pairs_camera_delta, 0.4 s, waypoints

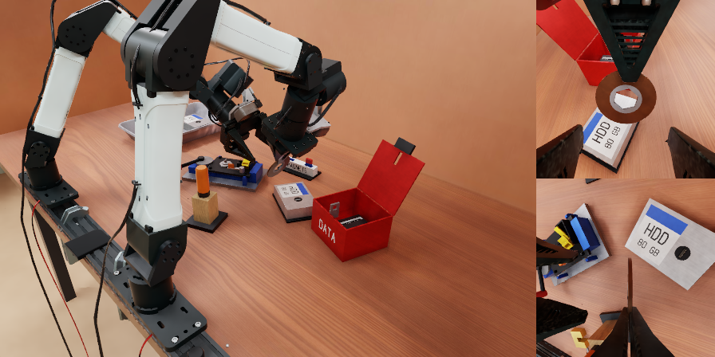R 27 -45 840, -18 56 81, 62 70 -35, 3. L -15 -65 890, 63 70 -35, -76 45 -47, 62. Camera 521, 0 -87 -50

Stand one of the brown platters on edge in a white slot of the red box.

R: position x=+40 y=-25 z=-37 rotation rx=-3.1 ry=+7.4 rz=-3.1 grip=-3 | L: position x=-20 y=-5 z=+9 rotation rx=+1.0 ry=-9.9 rz=+2.2 grip=-29
